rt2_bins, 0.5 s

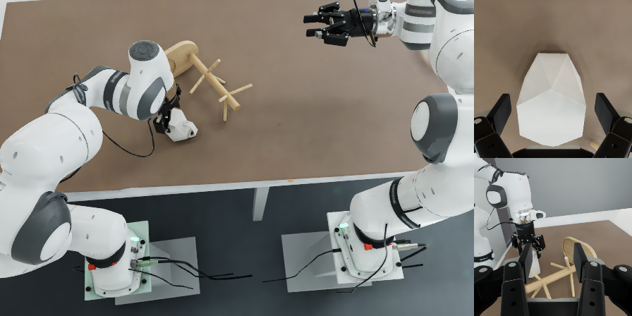R 481 -220 315, -1 100 -1, 99 1 -11, 47. L 349 187 79, -2 -2 -100, 94 -34 -1, 88. Camera -190 1 1138, 35 -1 -94, -6 -100 -2

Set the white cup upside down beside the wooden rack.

0 128 128 128 128 128 128 120 128 138 195 128 128 128 0
